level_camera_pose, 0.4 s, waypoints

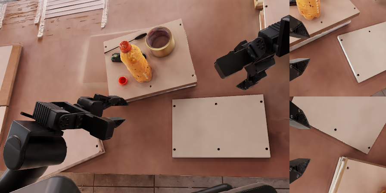R 58 788 338, -32 94 10, -38 -22 90, 63. L -287 746 239, 35 90 27, -34 40 -85, 43. Camera 902, -26 90 34, 96 28 0
R515697334468594510462478590063 L428686310535590527466540415043

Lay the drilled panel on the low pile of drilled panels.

R519699329470595512458476587052 L434689308534590526460539417052
